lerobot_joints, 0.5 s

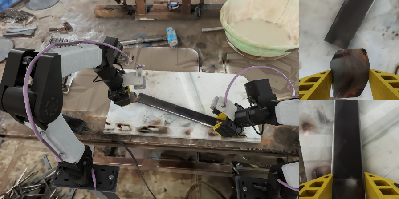R joints 15 78 24 -12 -32 -50, 216 -142 30, 21 61 -77, 95 -31 1, 37. L joints -11 93 59 -49 16 66, 285 191 71, 6 -29 -96, -98 -21 0, 48. Camera -163 18 703, 57 11 -82, 10 -99 -7
{"right_j1.pos": 14.9, "right_j2.pos": 77.8, "right_j3.pos": 24.1, "right_j4.pos": -11.6, "right_j5.pos": -32.2, "right_j6.pos": -49.6, "right_grip.pos": 39, "left_j1.pos": -10.8, "left_j2.pos": 93.3, "left_j3.pos": 59.0, "left_j4.pos": -49.0, "left_j5.pos": 15.7, "left_j6.pos": 66.0, "left_grip.pos": 50}

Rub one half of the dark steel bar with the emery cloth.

{"right_j1.pos": 15.0, "right_j2.pos": 77.6, "right_j3.pos": 24.0, "right_j4.pos": -12.9, "right_j5.pos": -30.9, "right_j6.pos": -49.5, "right_grip.pos": 0, "left_j1.pos": -13.8, "left_j2.pos": 102.4, "left_j3.pos": 69.9, "left_j4.pos": -55.0, "left_j5.pos": 19.7, "left_j6.pos": 84.5, "left_grip.pos": 4}
